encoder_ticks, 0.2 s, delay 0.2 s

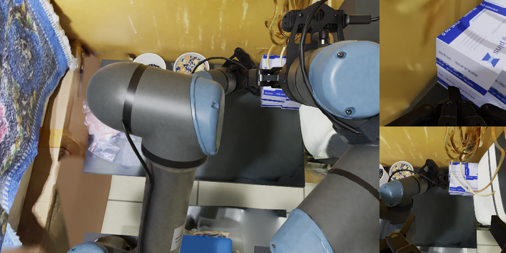R joints -41 -55 -111 -86 70 42, 371 -143 442, 46 0 -89, 4 -100 2, 88. L joints -101 -135 -117 25 61 27, 594 -145 21, 49 -59 -64, -76 -65 0, 0. Camera 69 -3 1028, 32 5 -95, 8 -100 -3
1578,1426,790,1071,2845,2525,88,902,510,717,2333,2741,2352,0

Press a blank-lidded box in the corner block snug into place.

1578,1426,790,1071,2845,2525,88,939,577,655,2312,2715,2384,41
